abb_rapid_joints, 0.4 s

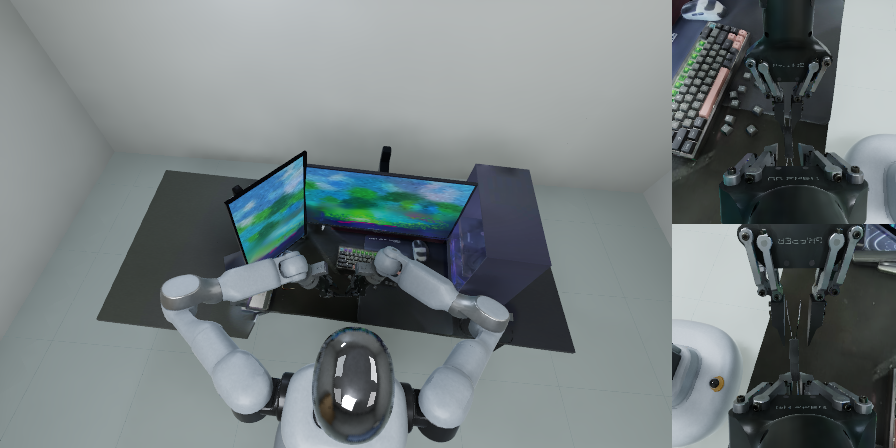R joints -1 56 -54 89 18 -33 -59, 438 -2 96, -8 45 -89, 98 18 0, 10. L joints -8 -38 68 -104 -52 38 28, 432 35 127, 10 -53 -84, -98 -17 -1, 26. Camera -105 38 1426, 55 2 -83, 8 -100 3
T_ROB_R: MoveAbsJ [-1.4,56.2,-53.8,89.2,18.2,-33.1,-59.2], vmax, fine, tool0;
T_ROB_R: g_MoveTo 10.1;
T_ROB_L: MoveAbsJ [-7.7,-37.6,67.6,-104.5,-51.7,37.7,28.0], vmax, fine, tool0;
T_ROB_L: g_MoveTo 25.9;

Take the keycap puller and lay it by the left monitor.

T_ROB_R: g_MoveTo 0.0;
T_ROB_L: MoveAbsJ [-10.5,-39.7,73.4,-103.1,-54.9,34.9,24.8], vmax, fine, tool0;
T_ROB_L: g_MoveTo 25.5;
